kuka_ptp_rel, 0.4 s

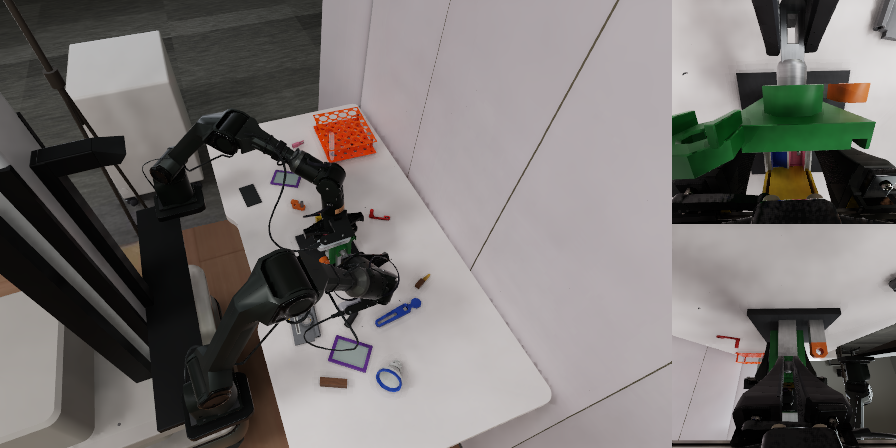R joints 5 120 -70 61 58 54, 367 -100 91, -1 77 -64, -100 -2 0, 11. L joints -39 135 -107 -5 61 54, 368 -11 48, 1 -12 -99, -100 -2 0, 66. Camera 134 -627 959, 22 58 -78, 93 -36 0

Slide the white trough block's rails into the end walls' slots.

R: GRIP(0.0)
L: PTP_REL {A1 -0.09, A2 -0.07, A3 0.23, A4 0.09, A5 -0.38, A6 -0.15}
L: GRIP(65.8)
